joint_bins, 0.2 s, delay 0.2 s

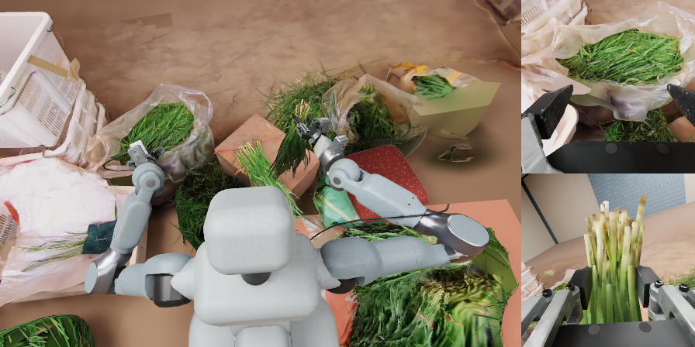R joints 2 8 -41 129 101 8 23, 564 -194 677, 93 36 -8, 32 -90 -30, 42. L joints 46 -38 -28 -124 -107 42 -84, 536 418 552, 75 34 -57, 44 -90 4, 100. Camera -141 -15 1505, 49 -2 -87, -8 -100 -2

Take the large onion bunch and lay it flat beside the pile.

119 115 115 118 124 142 97 92 138 161 128 140 98 96 128 255
